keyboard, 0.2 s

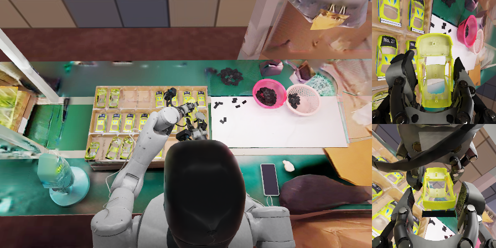R 44 1034 477, -31 -13 94, 69 -71 13, 71. L 39 1036 530, 52 63 58, 70 -70 14, 57. Camera 1281, 1 92 39, 100 -1 0

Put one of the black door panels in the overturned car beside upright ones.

R> d13 f9 s14 x1 L> a10 r9 s1 x41
